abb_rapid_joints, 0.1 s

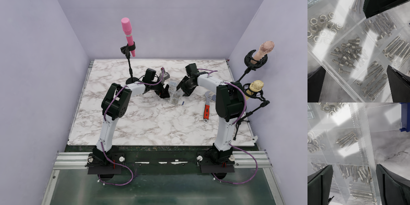R joints 14 119 85 -32 -3 52, 438 -156 33, 38 15 -91, -53 -77 -35, 53. L joints -29 132 91 1 41 8, 435 -54 31, 19 -85 -49, -88 -38 30, 76. Camera -119 46 840, 50 -1 -86, -1 -100 1
T_ROB_R: MoveAbsJ [14.3,119.1,84.6,-31.7,-3.2,52.4], vmax, fine, tool0;
T_ROB_R: g_MoveTo 53.1;
T_ROB_L: MoveAbsJ [-29.1,132.4,90.7,1.3,40.8,8.2], vmax, fine, tool0;
T_ROB_L: g_MoveTo 76.3;

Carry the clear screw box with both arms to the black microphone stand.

T_ROB_R: MoveAbsJ [14.5,119.4,84.2,-31.3,-3.2,52.6], vmax, fine, tool0;
T_ROB_R: g_MoveTo 52.6;
T_ROB_L: MoveAbsJ [-29.8,132.4,90.8,1.5,42.0,8.1], vmax, fine, tool0;
T_ROB_L: g_MoveTo 75.7;
